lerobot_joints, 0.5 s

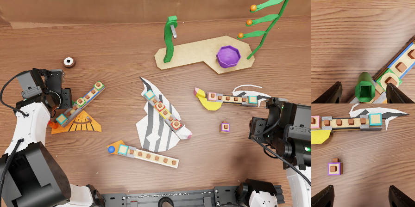R joints -11 50 45 -59 -3 -1, 212 -295 176, 48 -9 -87, -19 -98 0, 57. L joints 21 95 59 -24 10 19, 381 366 102, 50 0 -87, -2 -100 -1, 47. Camera 44 46 888, 34 -2 -94, -6 -100 0
{"right_j1.pos": -11.1, "right_j2.pos": 49.5, "right_j3.pos": 45.2, "right_j4.pos": -58.9, "right_j5.pos": -2.7, "right_j6.pos": -1.1, "right_grip.pos": 61, "left_j1.pos": 21.4, "left_j2.pos": 95.4, "left_j3.pos": 59.0, "left_j4.pos": -24.4, "left_j5.pos": 10.0, "left_j6.pos": 19.5, "left_grip.pos": 50}

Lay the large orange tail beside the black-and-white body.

{"right_j1.pos": -11.1, "right_j2.pos": 49.5, "right_j3.pos": 45.2, "right_j4.pos": -58.9, "right_j5.pos": -2.7, "right_j6.pos": -1.1, "right_grip.pos": 61, "left_j1.pos": 21.5, "left_j2.pos": 98.1, "left_j3.pos": 55.4, "left_j4.pos": -18.5, "left_j5.pos": 11.0, "left_j6.pos": 18.8, "left_grip.pos": 49}
